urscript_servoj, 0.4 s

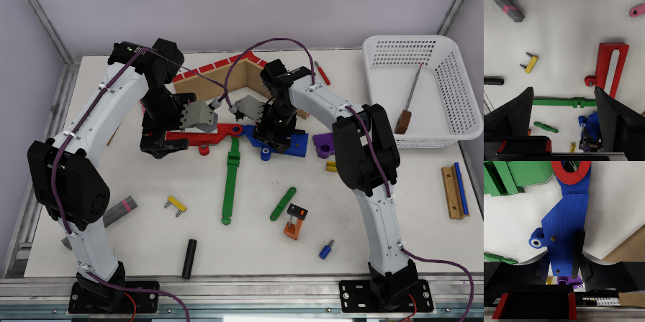R joints 27 131 107 -57 -12 -51, 404 -88 20, 5 26 -96, 98 -19 0, 58. L joints -22 107 105 -87 9 73, 319 188 171, -2 -16 -99, 100 -7 -1, 87. Camera -177 -14 929, 50 3 -87, 0 -100 -3
servoj([0.4677, 2.2779, 1.8609, -0.9881, -0.2163, -0.8836]) # right
rq_move(89) # right
servoj([-0.3775, 1.8702, 1.8407, -1.5128, 0.1525, 1.2656]) # left
rq_move(4) # left

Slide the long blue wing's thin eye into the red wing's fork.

servoj([0.4718, 2.2875, 1.8858, -1.0074, -0.2036, -0.9176]) # right
rq_move(208) # right
rq_move(2) # left
